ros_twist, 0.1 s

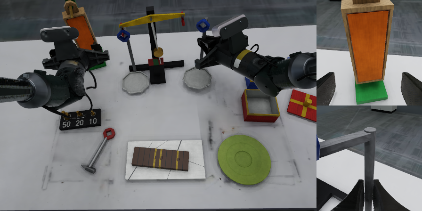R 489 -110 123, 81 52 -28, 53 -85 -3, 9. L 483 232 137, 92 12 -36, 12 -99 -2, 76. Camera 17 -2 569, 52 5 -85, -2 -100 -7

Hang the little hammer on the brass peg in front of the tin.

right_twist: {linear: {x: -0.050, y: 0.096, z: -0.005}, angular: {x: -0.02, y: 0.02, z: 0.65}}
right_gripper: {position: 0.000}
left_twist: {linear: {x: -0.125, y: -0.004, z: -0.055}, angular: {x: 0.01, y: 0.62, z: -0.38}}
left_gripper: {position: 0.036}
